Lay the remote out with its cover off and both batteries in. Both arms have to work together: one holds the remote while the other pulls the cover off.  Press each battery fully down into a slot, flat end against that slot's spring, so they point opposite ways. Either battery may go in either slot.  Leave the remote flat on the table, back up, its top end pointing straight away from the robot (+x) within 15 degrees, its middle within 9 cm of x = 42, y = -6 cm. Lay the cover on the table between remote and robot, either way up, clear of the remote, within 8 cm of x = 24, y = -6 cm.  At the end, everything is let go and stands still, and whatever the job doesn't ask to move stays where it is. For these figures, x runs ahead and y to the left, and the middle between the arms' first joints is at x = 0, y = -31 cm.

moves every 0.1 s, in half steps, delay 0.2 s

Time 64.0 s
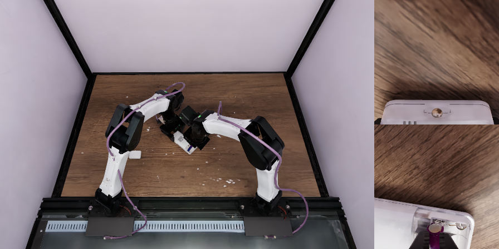C558 R505728368484598510575519437006 L486732380521596480568500573053

R509532489492500493500
R507522492492500493500
R507522492492500493500
R507522492492500493500
R507522492494500494500
R507522492494500494500
R506522494494500494500
R506522494494500494500
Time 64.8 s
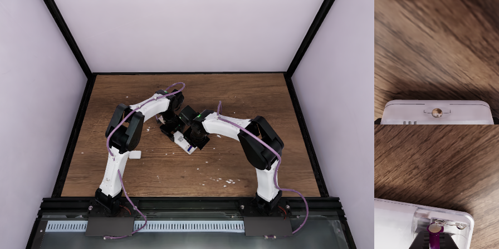C558 R505728368484598509575518437006 L486732380521596480568500573053

R506522494495500497500
R507522492
R507522492
R505522491
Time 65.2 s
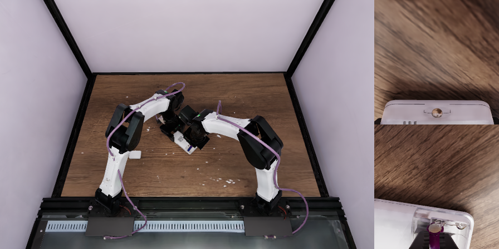C558 R505728368485598509575517436006 L486732380521596480568500573053

R505522491
R505520491
R505520491
R506526490
R509530489
R510536487
R513542485
R514548483
R516554479
R516554479494500494500
R516556479494500494500
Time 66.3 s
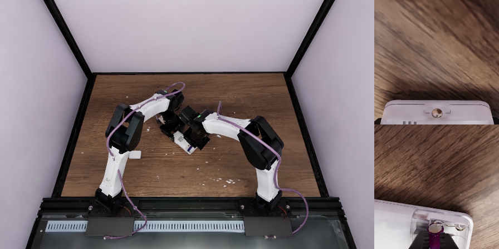C558 R505729368484598510575519437006 L486732380521596480568500573053

R518554480492500493500
R518554480492500493500
R513542485492500493500
R509530489492500493500
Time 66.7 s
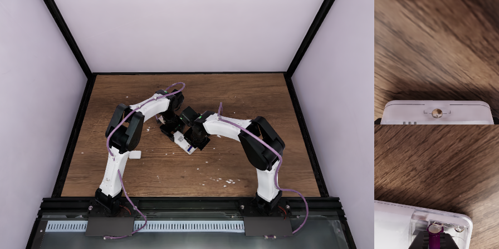C558 R505729368483598510575520437007 L486732380521596480568500573053

R505516491492500493500
R503508495492500493500
R503508495493500496500
R503508495495500497500
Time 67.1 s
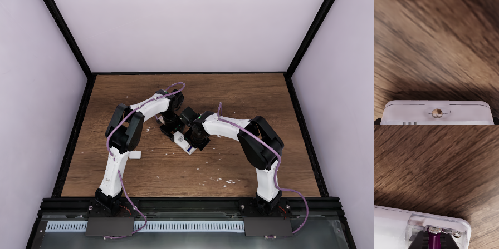C558 R505730368485598509575517436007 L486732380521596480568500573053

R503508495
R501508494
R501508494
R501508494
R503508495
R503508495
R503508495
R503508495
R503508495
R501508494
R501508494
R500498496
R499488497
R493468492
R486450488
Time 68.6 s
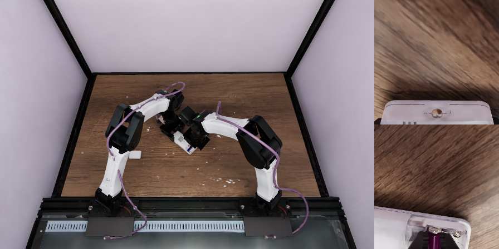C558 R505730368486599508575516436007 L486732380521596480568500573053

R483438481
R478428478
R479436484504502505500
R483444493506502506500
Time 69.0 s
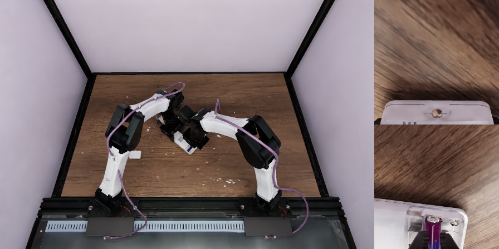C558 R504728365489599505577512437007 L486732380521596479568501573053

R488450500507504508500
R488450505508504509500
R486450508510504510500
R486450508510504510500
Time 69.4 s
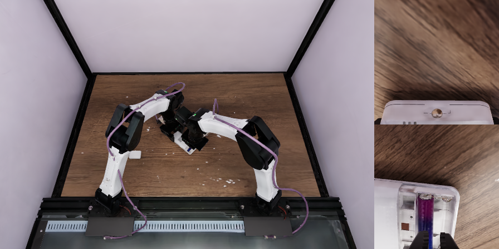C558 R504727363490600503577509437007 L486732380521596479568501573053

R486452508510502510500
R487460506508502509500
R491478504504500505500
hold
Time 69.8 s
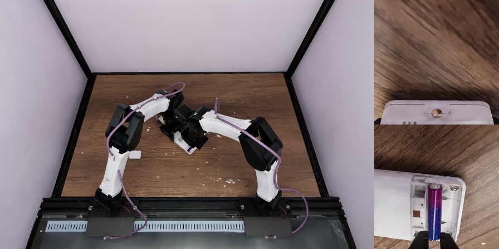C558 R503721365486599507576515436007 L486732380521596479568501573053

R501510498
R504512498
R503512499
R503512499
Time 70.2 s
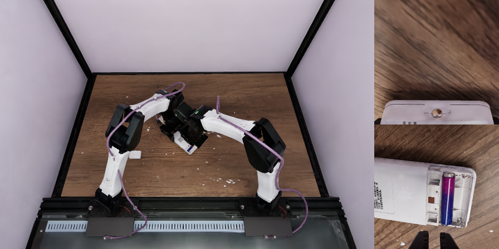C558 R502719365485599508575517436007 L486732380521596479568501573053

R501510498
R501510498
R504510498
R503510499
R501508498
R501506498
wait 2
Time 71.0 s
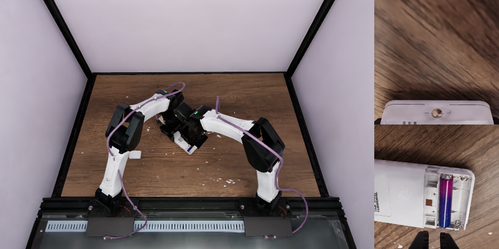C558 R502720365486599507575515436007 L486732380521596479568501573053

hold
R503490499
R502482501
R513464510500504500540 L499500502
R522448522502506501540 L499496502
R546438545503512502540 L496480502
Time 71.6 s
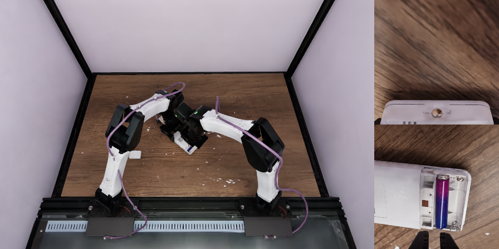C558 R503720364487599506576514436020 L486732380521596479568501573053

R569434561503516502515 L494466503
R594436577503520502509 L474454513504510500490
R603436585505520503500 L455442530510520499490
R605436586504518505500 L423442557518540497490
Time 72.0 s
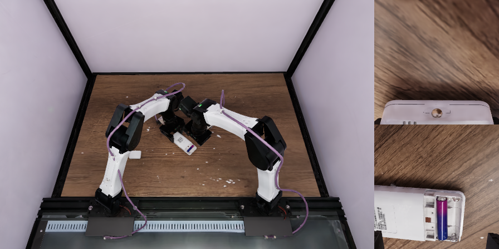C558 R511715372489599506570512429060 L484732378518595476568505573053

R604438583504516505500 L395444582522556494490
R603442582504516505500 L367450599523572492490
R600452579502516504500 L354458601523582492490
R589466570498512503500 L354462593518590492490
